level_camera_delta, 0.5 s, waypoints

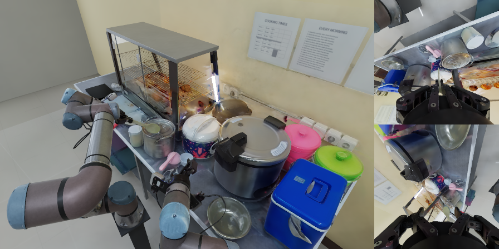R -23 640 511, 3 42 91, -71 64 -27, 88. L -305 652 842, 72 64 27, -34 0 94, 8. Camera 1062, 0 63 78, 100 0 0

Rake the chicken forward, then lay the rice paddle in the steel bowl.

R501503495500501500500 L500500507502501501492
